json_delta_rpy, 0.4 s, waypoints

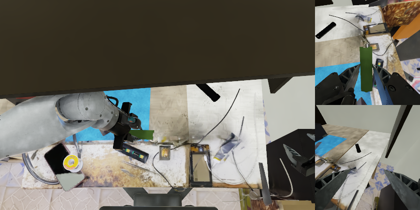R 247 -404 182, 73 31 -61, 38 -93 -2, 82. L 287 68 113, -3 -47 -88, -99 14 -4, 31. Camera 93 2 837, 38 0 -93, 0 -100 0

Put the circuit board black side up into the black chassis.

{"left": {"position": {"x": -16.2, "y": 21.8, "z": 35.6}, "rotation": {"roll": -5.2, "pitch": 12.1, "yaw": 23.5}, "grip": 0.34}}
